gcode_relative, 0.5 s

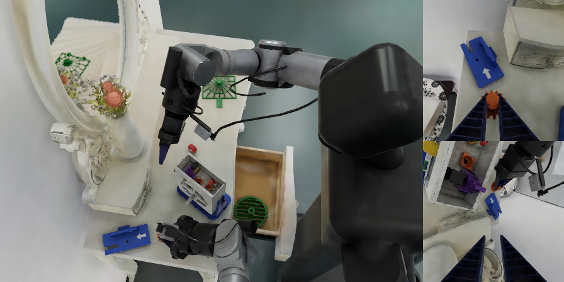R 475 -74 258, 15 56 -81, -2 82 57, 26. L 470 86 64, 82 -12 -56, -7 -99 12, 18. Camera 280 334 1124, 7 -49 -87, -99 -14 0

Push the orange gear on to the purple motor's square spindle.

T1 G91 G1 X0.0 Y0.0 Z0.0 A0.0 B0.0 C0.0 S25.4
T2 G91 G1 X0.1 Y0.7 Z53.4 A-14.6 B13.9 C1.7 S0.0
